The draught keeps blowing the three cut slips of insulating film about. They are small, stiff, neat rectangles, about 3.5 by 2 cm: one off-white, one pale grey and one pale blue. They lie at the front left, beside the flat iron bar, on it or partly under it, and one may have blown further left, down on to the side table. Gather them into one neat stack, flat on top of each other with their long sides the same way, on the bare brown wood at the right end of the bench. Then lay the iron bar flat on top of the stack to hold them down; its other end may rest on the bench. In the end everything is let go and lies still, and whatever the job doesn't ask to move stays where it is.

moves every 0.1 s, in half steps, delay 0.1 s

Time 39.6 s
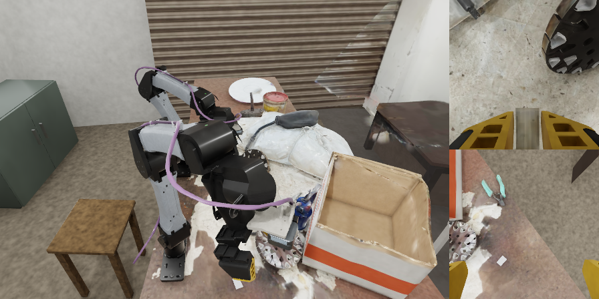C536 R520618329545587480454503411093 L501673481539591514527503404018

L503486378497590499500
L510478370494592496500
L517470361488594493500
L517466356485596492500
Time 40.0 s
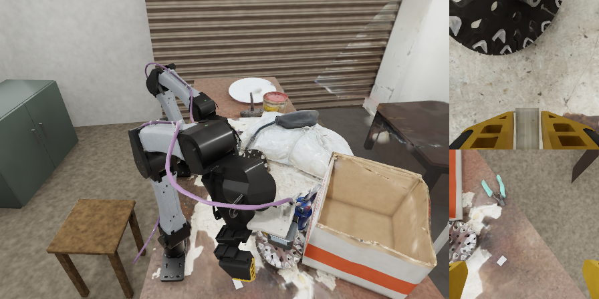C536 R520618329545587480454503411093 L499676465534594500482507402018

L518462354485598492500
L517462352486598494500
L514462351486600494500
L512462352486602494500
